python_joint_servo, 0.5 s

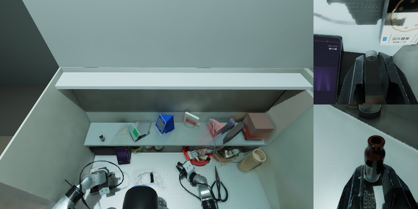R joints 1 -49 0 -10 37 16 37, 294 -180 27, 68 61 -41, 66 -75 -1, 17. L joints -124 109 -114 -33 27 -36 -63, 240 234 93, 43 13 -89, -24 97 2, 13. Camera -44 -37 990, 65 -1 -76, -1 -100 1
right.servo_j([0.018, -0.855, -0.005, -0.179, 0.641, 0.287, 0.640])
right.gripper.move(0.017)
left.servo_j([-2.160, 1.897, -1.989, -0.577, 0.477, -0.631, -1.096])
left.gripper.move(0.013)

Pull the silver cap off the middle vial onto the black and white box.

right.servo_j([0.031, -0.857, -0.005, -0.177, 0.636, 0.283, 0.642])
right.gripper.move(0.003)
left.servo_j([-2.078, 1.971, -2.076, -0.568, 0.585, -0.456, -1.073])
left.gripper.move(0.000)
